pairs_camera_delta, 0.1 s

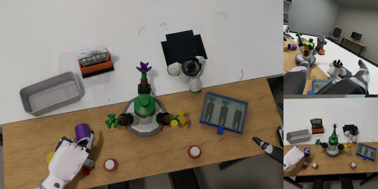R 319 77 808, -83 -54 15, 54 -84 -4, 92, tips 1 72 171, 2 176 175, -12 94 122, -29 102 125, -46 105 121. L -176 139 926, -4 -44 90, 73 -62 -28, 67, tips -4 92 160, -4 178 159, 11 110 106, 31 106 108, 49 108 108. Camera 1005, 0 -35 -94

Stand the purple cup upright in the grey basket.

R: position x=+0 y=+0 z=+0 | L: position x=-2 y=+18 z=+17 rotation rx=+2.9 ry=-6.9 rz=+5.7 grip=+5 index index_x=+0 index_y=+0 index_z=+0
